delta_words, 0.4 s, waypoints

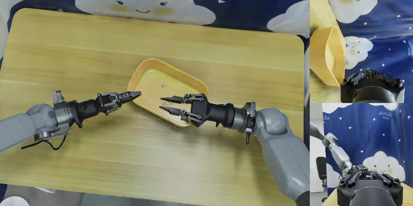R 25 1130 346, -98 -14 15, 14 5 99, 25. L -49 1161 384, 95 -4 30, -4 -100 -1, 13. Camera 1333, 0 96 29, 100 0 0

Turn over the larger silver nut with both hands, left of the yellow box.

R left 9 down 1 away 9 tipaway 2 ccw 1 tipright 1 close 1 L right 10 up 10 near 16 tipnear 2 ccw 1 tipright 7 close 6
